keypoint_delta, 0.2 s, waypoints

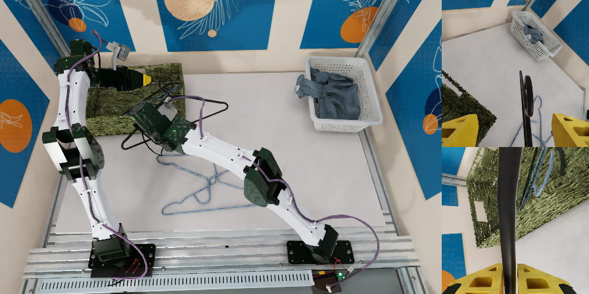R -253 768 544, -51 55 66, 56 79 -23, 7. L -247 682 646, 89 34 31, 46 -56 -69, 53. Camera 971, -1 87 50, 100 1 0

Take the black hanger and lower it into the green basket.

R501503500505509498497497501 L499505503502498496497503502
